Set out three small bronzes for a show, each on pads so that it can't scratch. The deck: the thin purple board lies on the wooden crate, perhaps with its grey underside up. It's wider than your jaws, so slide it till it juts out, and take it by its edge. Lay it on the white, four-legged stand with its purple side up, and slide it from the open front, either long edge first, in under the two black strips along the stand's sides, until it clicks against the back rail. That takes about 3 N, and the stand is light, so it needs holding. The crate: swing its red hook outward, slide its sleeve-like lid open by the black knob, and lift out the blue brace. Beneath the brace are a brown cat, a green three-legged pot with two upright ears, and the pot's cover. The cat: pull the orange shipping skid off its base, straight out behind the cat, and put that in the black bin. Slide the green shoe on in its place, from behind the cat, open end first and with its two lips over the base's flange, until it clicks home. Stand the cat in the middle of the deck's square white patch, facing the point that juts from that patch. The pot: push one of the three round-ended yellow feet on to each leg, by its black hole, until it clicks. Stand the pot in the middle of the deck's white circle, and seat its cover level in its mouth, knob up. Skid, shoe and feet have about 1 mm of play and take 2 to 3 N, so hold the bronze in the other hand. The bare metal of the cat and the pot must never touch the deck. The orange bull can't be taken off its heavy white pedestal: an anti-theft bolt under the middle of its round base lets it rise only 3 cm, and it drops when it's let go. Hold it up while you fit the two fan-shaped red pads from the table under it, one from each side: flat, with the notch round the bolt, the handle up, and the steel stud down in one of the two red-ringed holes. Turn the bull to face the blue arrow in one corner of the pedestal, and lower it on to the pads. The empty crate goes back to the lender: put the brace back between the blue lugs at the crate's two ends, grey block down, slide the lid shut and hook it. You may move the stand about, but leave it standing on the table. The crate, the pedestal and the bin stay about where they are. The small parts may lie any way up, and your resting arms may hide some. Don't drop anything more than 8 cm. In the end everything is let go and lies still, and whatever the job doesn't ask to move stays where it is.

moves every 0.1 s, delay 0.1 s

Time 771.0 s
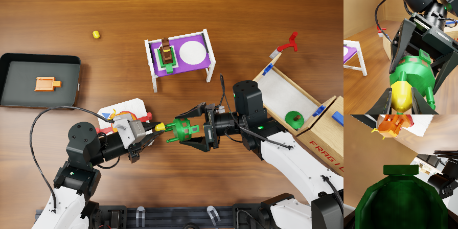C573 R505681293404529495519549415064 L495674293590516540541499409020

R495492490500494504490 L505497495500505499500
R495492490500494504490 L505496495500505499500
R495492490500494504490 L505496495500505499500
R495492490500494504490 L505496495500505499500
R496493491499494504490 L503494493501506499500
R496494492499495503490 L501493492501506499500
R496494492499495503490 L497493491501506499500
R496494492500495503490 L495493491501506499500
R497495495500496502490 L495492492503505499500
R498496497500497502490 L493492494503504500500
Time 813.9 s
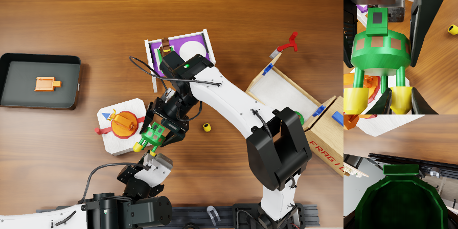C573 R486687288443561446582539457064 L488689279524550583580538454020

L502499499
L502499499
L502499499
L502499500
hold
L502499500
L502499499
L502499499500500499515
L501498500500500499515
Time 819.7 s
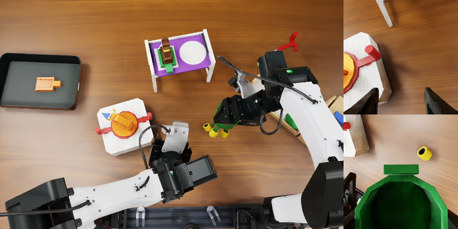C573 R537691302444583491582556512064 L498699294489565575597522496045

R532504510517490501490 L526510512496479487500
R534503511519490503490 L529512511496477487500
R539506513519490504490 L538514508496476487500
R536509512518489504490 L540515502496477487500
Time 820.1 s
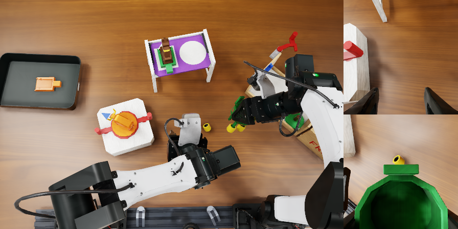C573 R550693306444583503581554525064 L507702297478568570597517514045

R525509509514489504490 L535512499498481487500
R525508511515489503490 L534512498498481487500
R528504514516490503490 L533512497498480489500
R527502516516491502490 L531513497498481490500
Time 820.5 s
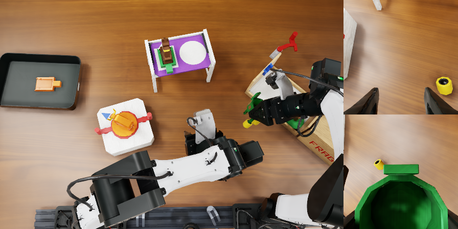C573 R562694309442581514578549539064 L517705298469571564594512533045

R528502515516491502490 L531514494498481490500
R528500516516491501490 L530513492498482491500
R529499516516492501490 L530514492498483491500
R521498514514493500490 L523513492498486492500
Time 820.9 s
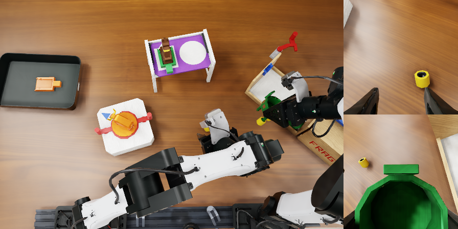C573 R572695311441578522576543549064 L526707298461572558587509548045

R511498511509494501490 L519513493499487493500
R504498510506496502490 L517512493499489494500
R502499509503497502490 L516513494499490494500
R501499509502499502490 L511513494498493496500
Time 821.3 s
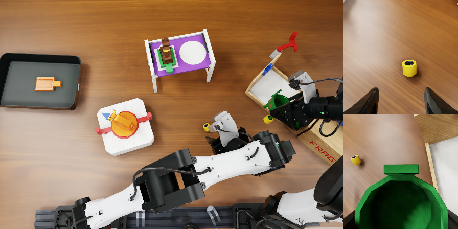C573 R576695312441577526574537556064 L532709296458573554582504557045

R501499509 L506511498498495497500
R501499508 L502509502499496498500
R501499506 L500508504500497498500
R500499504 L499508507
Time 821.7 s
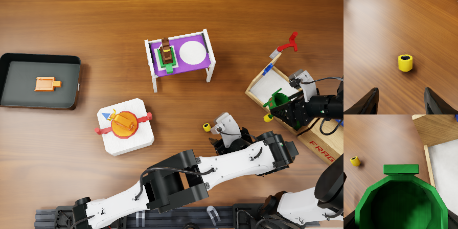C573 R576695314440576526573537557064 L534710296458573554580501560045

R500499503 L498508509501498499500
L498507507
L496507505
L496507505
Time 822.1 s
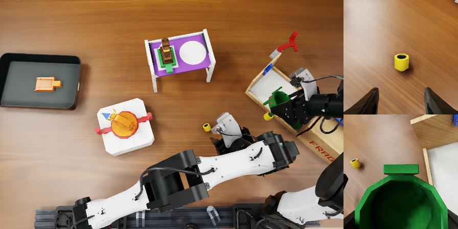C573 R576695314440575527573538558064 L535710297460574554580499561045

L496508505
L496508504
L496508504
L495507504
L495507503
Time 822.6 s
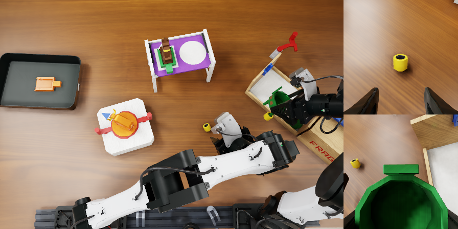C573 R576695314440575527573538558064 L535710297460574554579498561045

L497505501
L499502500
hold
hold
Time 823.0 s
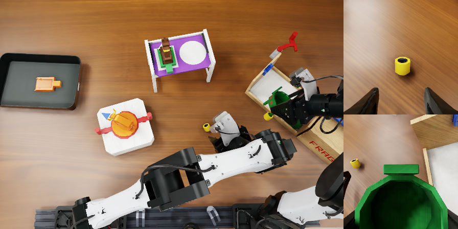C573 R576695314440575527573538558064 L533712298458573554579500562045

hold
L497505501499500501500
L494509503499500502500
L491513508
L490515512
L489515513
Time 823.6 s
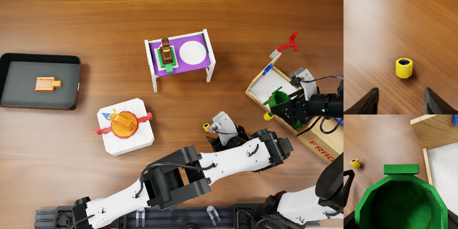C573 R576695315440575527573538558064 L532715299458573553578500563045

L489513512
L491510510
L493507509
L494505508
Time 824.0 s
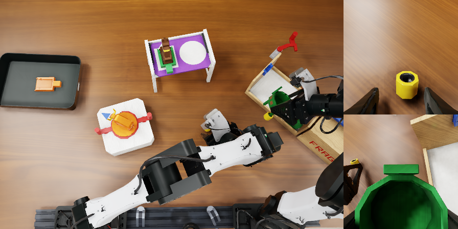C573 R576695315440575527573538558064 L529721303457573552577500563045

L494504508
L495502506
L495502504
L498501502497499499500
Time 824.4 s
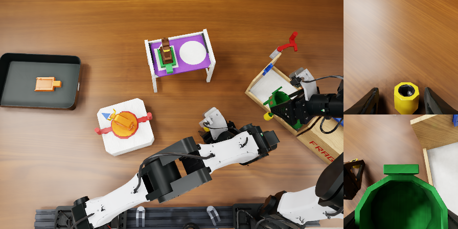C573 R576695315440575527573538558064 L527723305456571555579501561045

L502499501497498497500
L503499500497498497500
L505500499497498496500
L505500499497499496500
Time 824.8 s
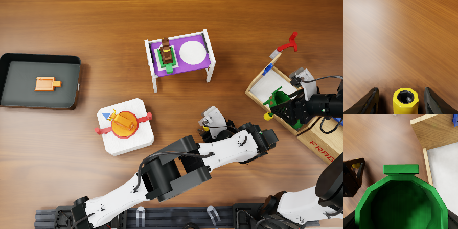C573 R576695315440575527573538558064 L527723306456570555579501562045

L505499499497499496500
L504499499497499496464
L504499499497499496464
L504499498497499497483
L504498498497499496491
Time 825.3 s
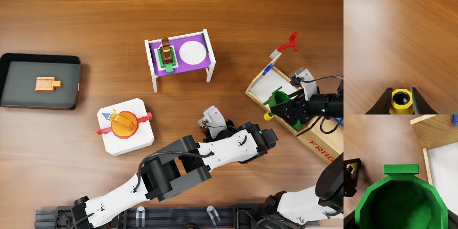C573 R576695315440575527573538558064 L526723306455571555579501562020

L505499498497499496491
L505499498497499496491
L505492498497499496490
L506485499497499496490
L506480499498499496490
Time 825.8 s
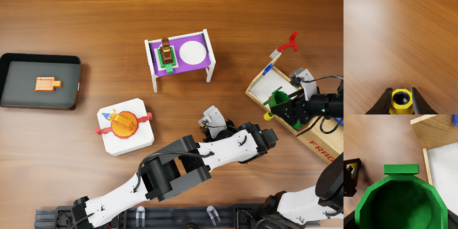C573 R576695315440575527573538558064 L526723306455571555578502562020

L505475498498499496490
L506477500500500496490
L508478501501500495490
L509479502501500495490
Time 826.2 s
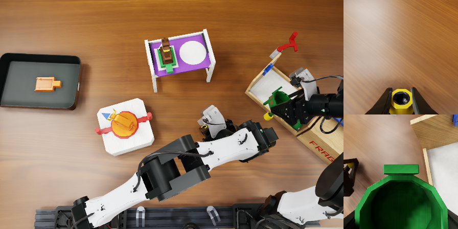C573 R576695315440575527573538558064 L525721305454572552578505563020

L509479502502500494490
L508481502502500494490
L507482502502500495490
L507483502502500495490
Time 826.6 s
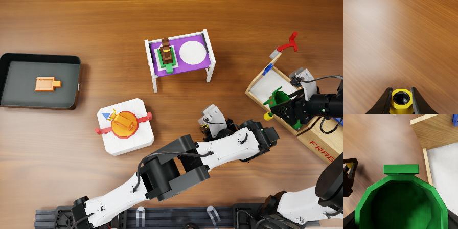C573 R576695315440575527573538558064 L526720305454572552578504563020

L506486501501500496490
L503492500
L501498499
hold
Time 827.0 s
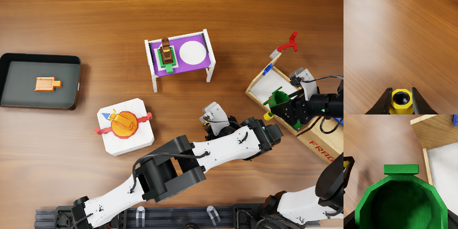C573 R576695315440575527573538558064 L528716306457573553578500563020

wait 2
L501501494500505502490
L502501489500509503490
L499496490501514503490
L499490491501519504490
L496487494503524506490
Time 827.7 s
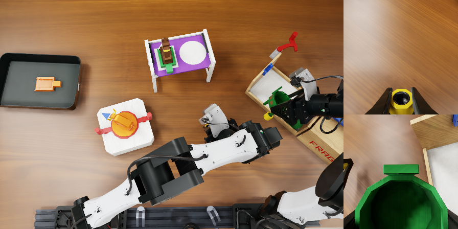C573 R576695315440575527573538558064 L528716304462574555581499558020

L495486497504526507490
R489503494498496503490 L492491497504528510490
R478506489496493505490 L491495497504529511490
R470506487497489507490 L488500498503529512490
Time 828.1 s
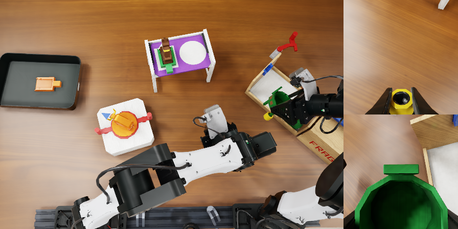C573 R576695315439575526572538558064 L529711304480573565592492538020

R463506485498486510490 L485504499502529512490
R457506483499483513490 L485506499502529512490
R452506481499481515490 L486508497502529513490
R448504480500480516490 L487510497502529513490
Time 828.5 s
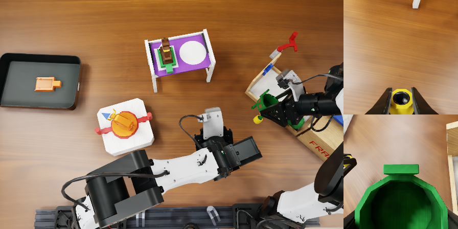C573 R566696313432571516561543566064 L529710304499569572599490511020

R448503480500480516490 L488511496502529513490
R450500484502480516490 L489513495502530513490
R451498488503480516490 L490514494502530512490
R455498489503481516490 L491515493502531511490
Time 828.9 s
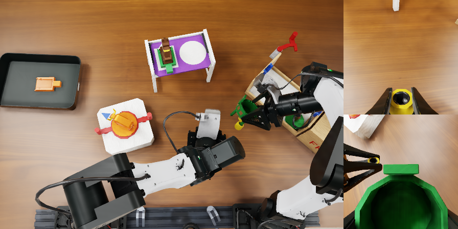C573 R551698309422562500539550577064 L528709304517565574598493484020

R460497491504483515490 L492516492502530511490
R472496495505489512490 L494515492501523510490
R484494497504494509490 L495516491501524509490
R492493498502497507490 L496515491502525506490
